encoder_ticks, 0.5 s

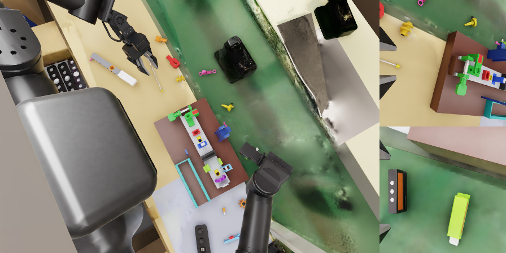R joints -36 -32 67 -78 50 27 76, 451 -244 40, 9 -24 -97, 94 35 0, 83. L joints -62 96 -113 -113 30 -7 -29, 239 334 151, 16 -59 -79, -97 -26 0, 33. Camera 192 -67 973, 8 16 -98, 88 -48 0
1636,1678,2815,1161,2620,2351,2908,83,1341,3142,764,765,2387,1973,1712,33

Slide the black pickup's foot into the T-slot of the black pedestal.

1639,1699,2818,1212,2613,2333,2876,77,1341,3142,764,765,2387,1973,1713,32
